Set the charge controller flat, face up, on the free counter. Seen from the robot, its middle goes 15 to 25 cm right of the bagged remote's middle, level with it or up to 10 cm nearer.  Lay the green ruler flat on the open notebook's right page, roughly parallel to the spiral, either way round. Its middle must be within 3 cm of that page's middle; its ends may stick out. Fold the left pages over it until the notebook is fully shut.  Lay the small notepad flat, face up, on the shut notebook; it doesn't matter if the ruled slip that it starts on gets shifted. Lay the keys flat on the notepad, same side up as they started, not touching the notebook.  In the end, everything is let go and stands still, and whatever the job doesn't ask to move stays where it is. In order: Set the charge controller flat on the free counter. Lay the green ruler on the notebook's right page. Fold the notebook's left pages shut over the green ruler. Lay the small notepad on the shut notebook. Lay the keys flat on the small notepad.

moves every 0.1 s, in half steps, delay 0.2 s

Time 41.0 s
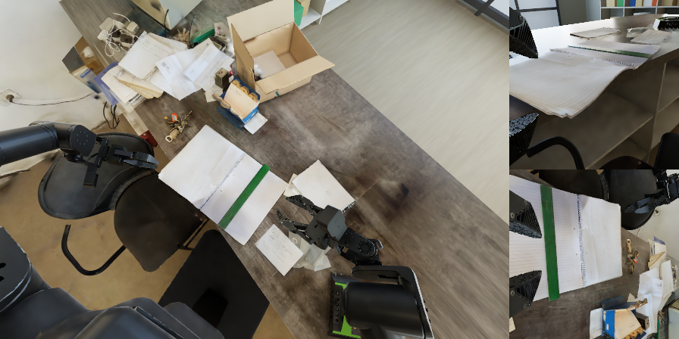C571 R521657274439560552565500576041e566629160 L409689317587548492452588505068e362590277

R498498504
hold
hold
hold
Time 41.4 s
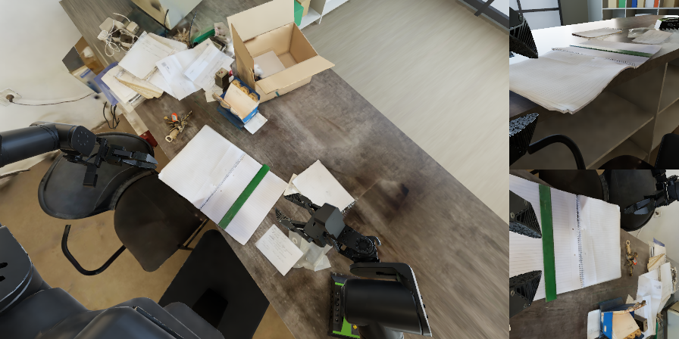C571 R520656275439560552565500576041e566629161 L408690317588548492453588505068e363592278

R491500508 L502532499
R483500514 L502560499
R479498516 L501572490
R476498518 L517560478
R472498520 L535550466
R480498513 L529524475
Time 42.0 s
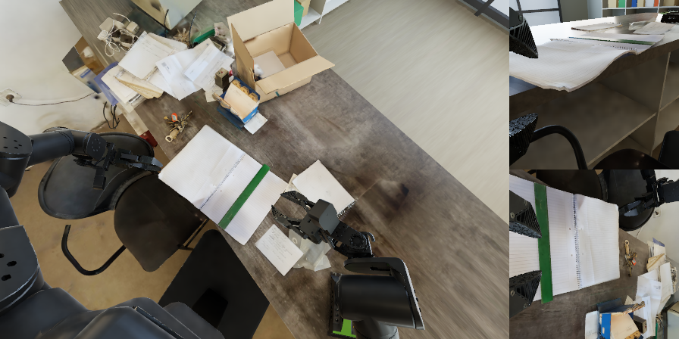C571 R517657278439560552565500576041e565630164 L409700317588547493453588505068e368599281

R481498515 L537506472
R477500519 L551500468
R481498515 L539494475
R481498515 L515466493
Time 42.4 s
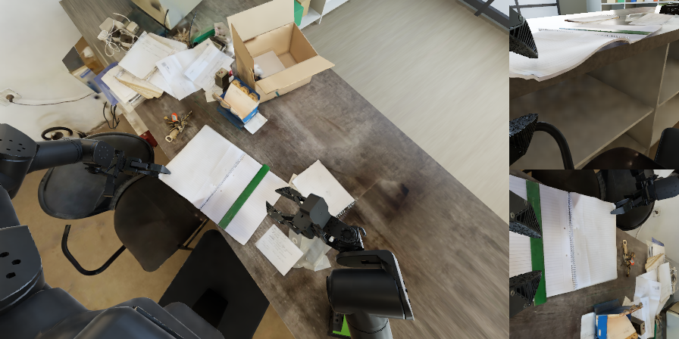C571 R513657281439560552565500576041e564632168 L416706311587549492452587505068e367599280

R477500519 L498442504
R470498519 L503424505
R474498519 L511422502
R479498516 L511430502
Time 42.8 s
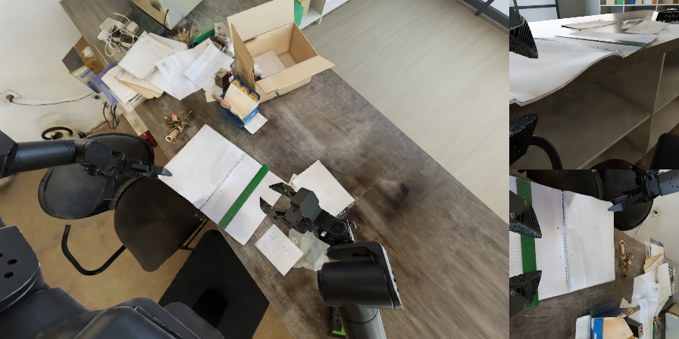C571 R508657284439560552565500576041e562633173 L419699308587548492452588504068e362593277

R481498515 L515432498
R481498515 L519428493
R479498516 L522426493
R479498516 L525430491
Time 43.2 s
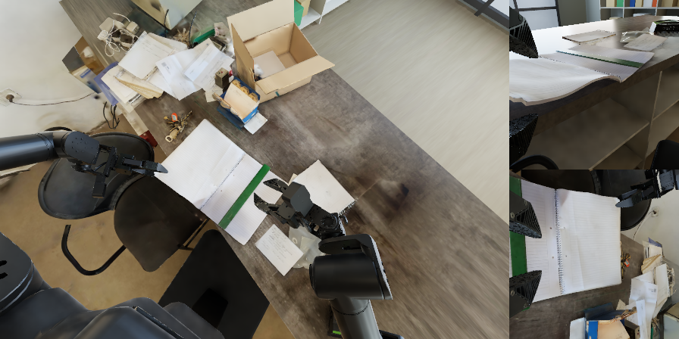C571 R504657287439560552565500576041e560634177 L420685307587548492452587504068e356583271

R477500517 L530430488
R479500516 L529434486
R477498517 L533438484e490460478
R479498518 L537438479e492458479
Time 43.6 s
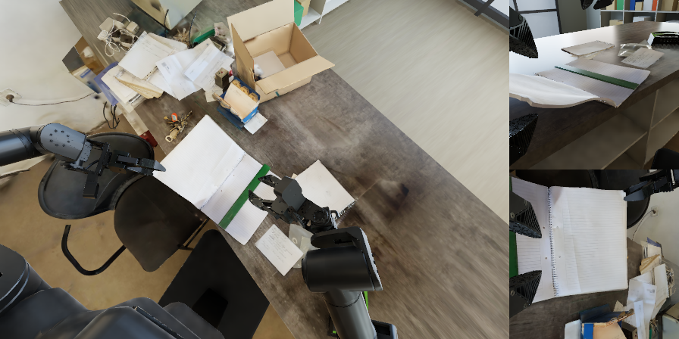C571 R500657290439560552565500576041e558635181 L425672304587548492452588504068e352575264

R481498515 L528454477
R480500513 L531458473
R477500517 L540454470
R478498514 L538458474
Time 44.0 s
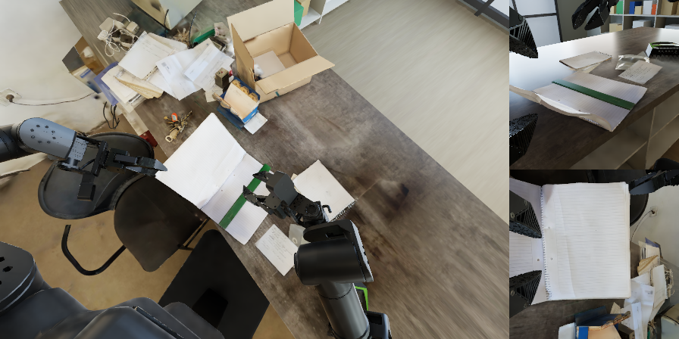C571 R496656293439560552565500576041e556636185 L431662300587548493452588505068e350569260

R479498516 L540460474
R479500518 L547460470
R480500513 L542466473
R480498513 L544472469
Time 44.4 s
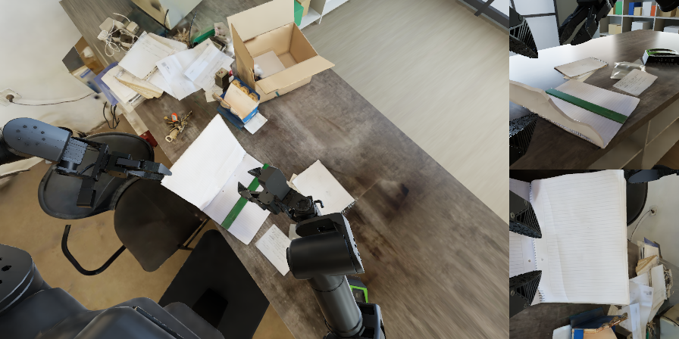C571 R492657296439560552565500576041e553636189 L439654295587548492452588504068e348565255

R477500517 L551474465
R479498516 L545476467
R479498516 L547482465
R479500518 L554484461
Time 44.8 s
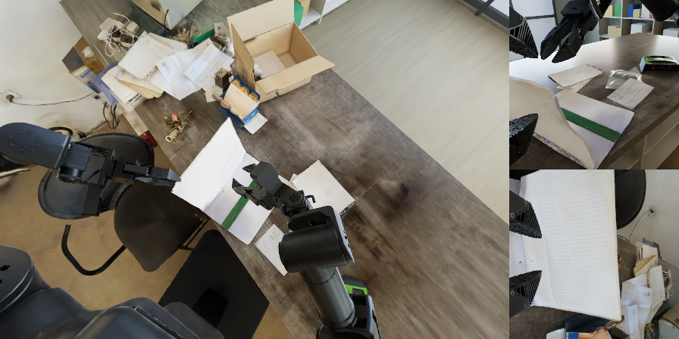C571 R487657299439560552565500576041e551637193 L448649288587548492452588504068e348562252

R480500513 L547486463e503492505
R490498506 L547492463e505496511
L552500459
L547498458
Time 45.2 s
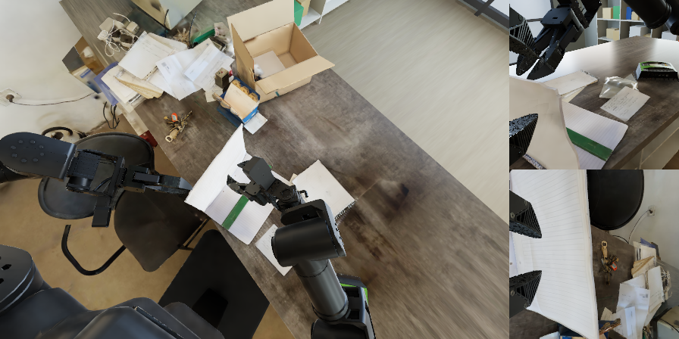C571 R484657301439560552564500576041e548637196 L457646283588547492453588505068e348562252

R510506494 L523500476
R522510486 L507500493
R539520473e534496457
R550528463e539496442
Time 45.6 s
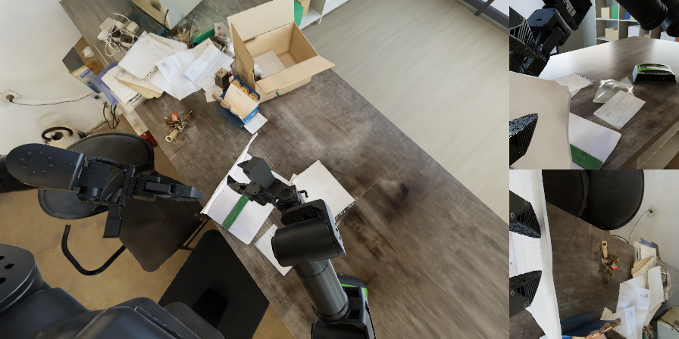C571 R485657301439560552565500576041e549637195 L465647277588547492453588505068e348563254

R551530468
R546534468
R545538467
R540540470
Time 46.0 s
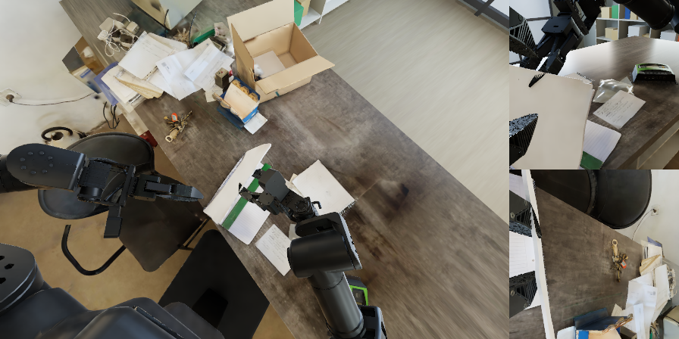C571 R493662295439560552565500576041e555636185 L465647277588548492453588505068e348563254

R537546469
R537550469
R537550472
R532554475
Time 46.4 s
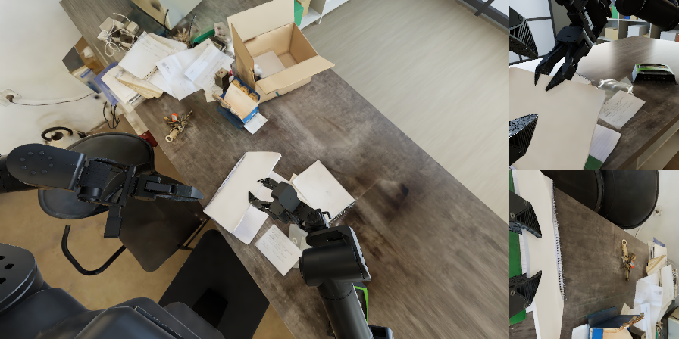C571 R501669290439559552564499577041e558636176 L465647277588548492453588505068e348563254

R531558478
R533566474
R528568477
R525570479
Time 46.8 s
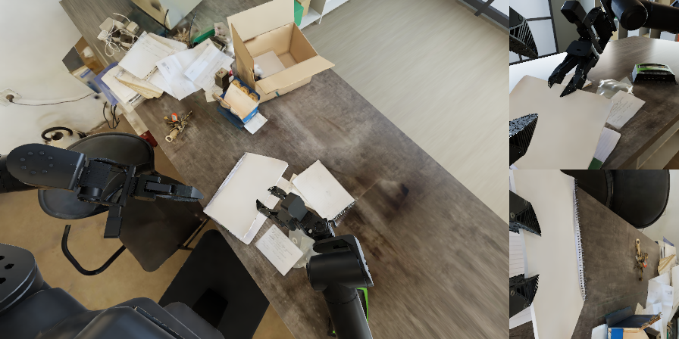C571 R507680285439560552564499577041e559636168 L465647277588548492453588505068e348563254

R519564481e484512482
R514558484e481512488
R506554491
R504532495
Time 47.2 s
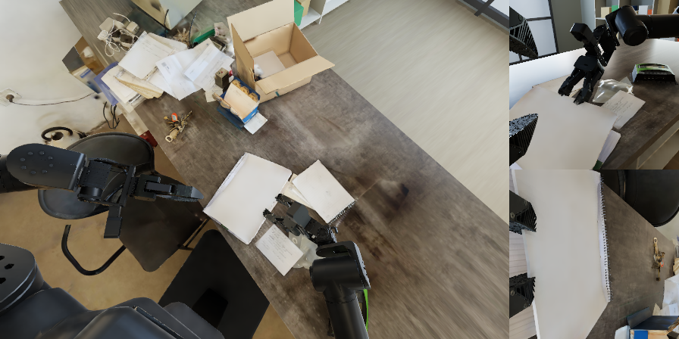C571 R512693282439560552564499576041e558636164 L465647277588548492453588505068e348563254

R508518490
R516512488
R526512481
R526504481
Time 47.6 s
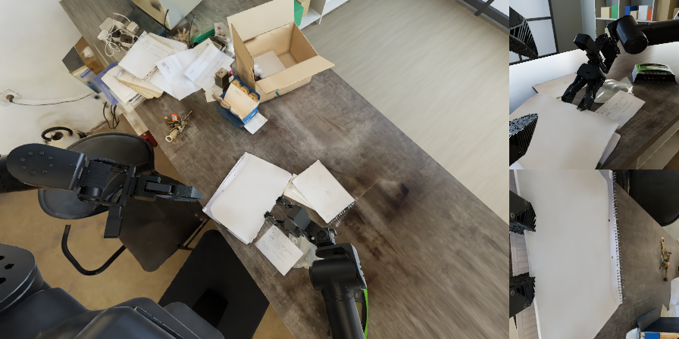C571 R514699280439560552564500576041e556637164 L465647277588548492453588505068e348563254

R521498484
R517498486
R512498490
R512496492
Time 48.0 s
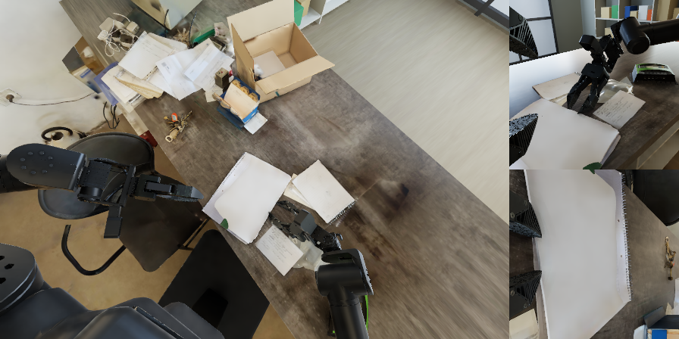C571 R519700277439560552565500576041e558636161 L465647277588548492453588505068e348563254

R510498494
R512498492
R511500491
R509500492
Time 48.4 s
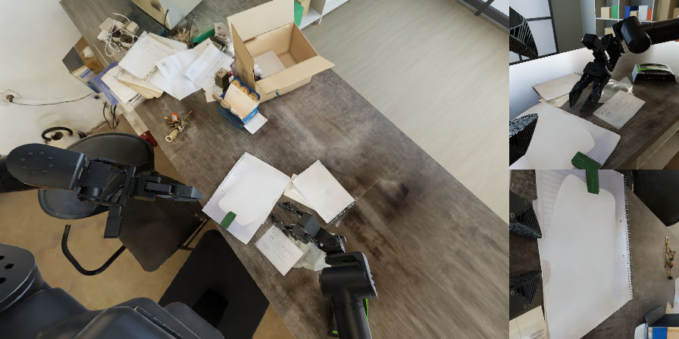C571 R521700276439560552564500576041e558635160 L465647277588548492453588505068e348563254

R504500495
hold
hold
hold
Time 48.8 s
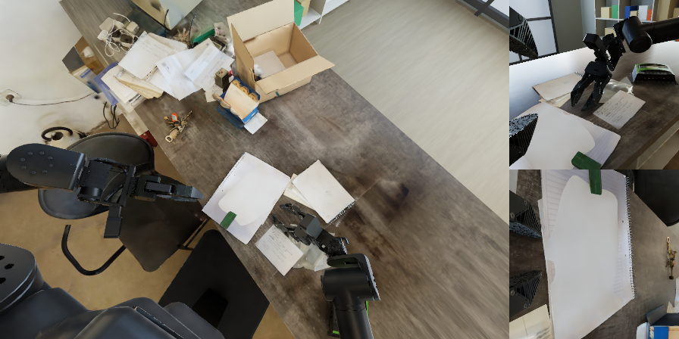C571 R522700275439560552565500576041e559635159 L465647277588548492453588505068e348563254

R511478495 L525510513495496503500
R520456494 L548522527492490505500
R527448494501498497500 L559524529492490505500
R535456495500498496500 L558526527493490507500
R542462499497502492500 L559524529493490507500
R545466500498504489500 L559522529492490505500
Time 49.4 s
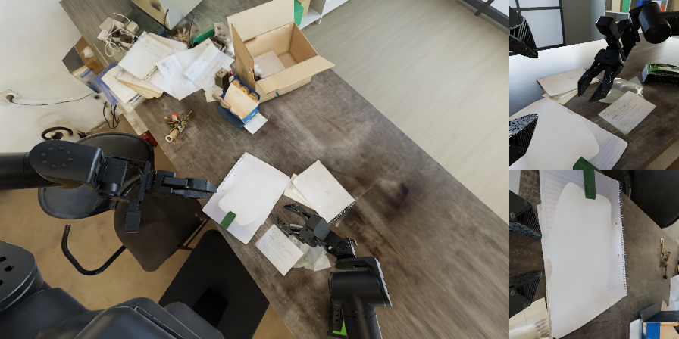C571 R525694273438560551564500577041e562632157 L473650281586551495449586497068e350569261

R546472502497504488500 L560522531492490505500
R550482501496506486500 L561524532491490508500
R550482504496508486500 L560522531493490507500
R552490503495508484500 L561520532494490506495
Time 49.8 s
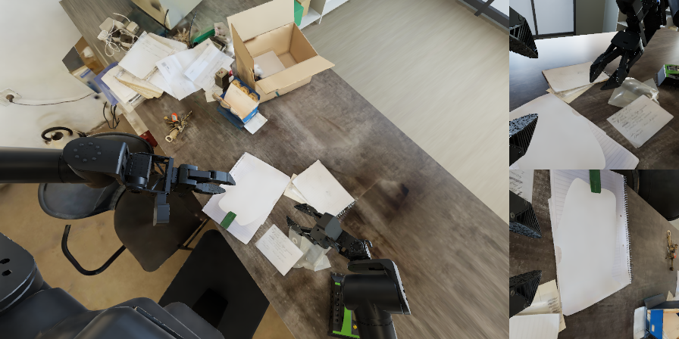C571 R535687272445566551566498575041e566628156 L486657288583556498444582486068e357581273

R554494506495508484500 L560522531493488507495
R552496507495508484500e504496507 L559522533492488505500
R549498507496508483500e503498508 L560522531492490505500
R545498507495510484500 L560524535493490507500
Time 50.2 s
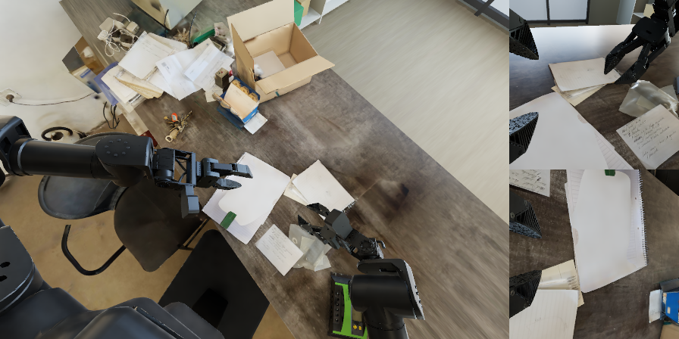C571 R546686273455574550570494571041e569625156 L498662294579561502441577476065e367591282

R546498506495510484500 L561522532493490507500e558552525
R548496508495508484505 L560522535493488507495e561554521
R551500506495508484505 L561526532490488506495
R549500507495508484500 L557526530491488508500
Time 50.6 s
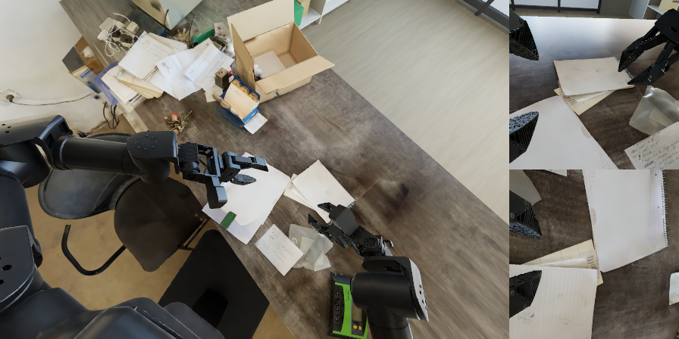C571 R555686273467580550574489566042e570624158 L511667301576565504439572468063e379600288

R552502503494508483500 L559522533493488507500
R551500506494508483500 L562522534493490507500
R551500506495510484500 L560524535493488507500
R550498504495510484500 L559522536493488507500
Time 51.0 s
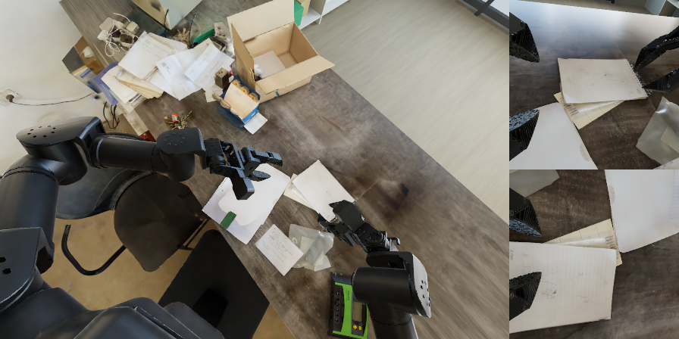C571 R566687274480586548576483563045e572622161 L522672306571570505438566457059e392608292

R548500505495508484500 L559522533491488508500
R546500506495508484500 L560522538493488507500e577526498
R548500505493510485500 L560522535493488507494e579524494
R548500508493508485500 L558526535491488508494
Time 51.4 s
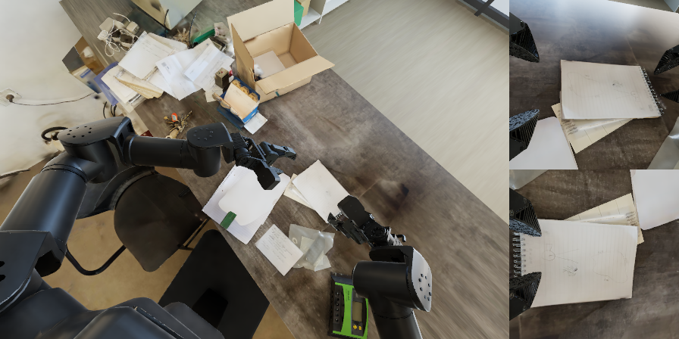C571 R576687274493589545578477558045e574621165 L535677313566575507438559448059e408613294

R543498508495508484500 L554524532493490507495
R528498506496506490500 L535512525497492502500
R520500506498504494505 L528510518497494502500
R525500503497504492505 L526512519496494505500
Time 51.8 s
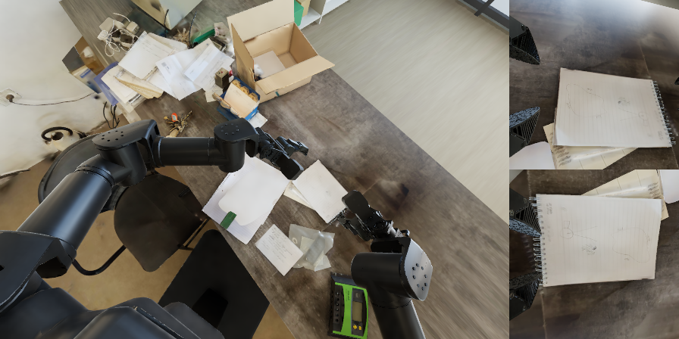C571 R585687275505591541579472555045e575619169 L546682319562578507440553441054e424615293

R523500502497504492500 L529510515496496505500
R517500504498504494500 L523508514497496502500
R514500503497502495500 L517508513
R511500502 L512506511499498503500
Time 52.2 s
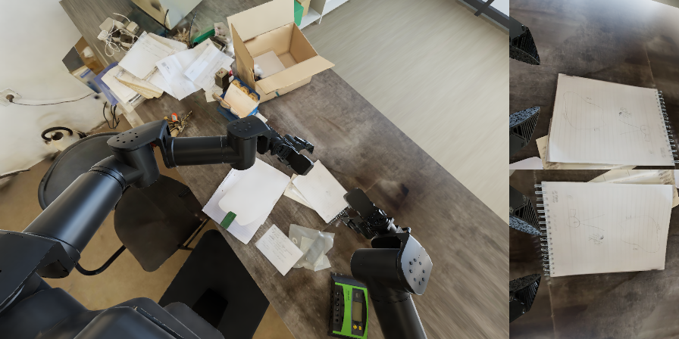C571 R590688275510592539579469553049e575619171 L551685322560580507441550437054e432615292

R510498505500502496500e494506506 L511504510499496503500
R509500504e494508506 L512504507
R504502502499502498500 L509506506
R509502499 L510504508498498501500
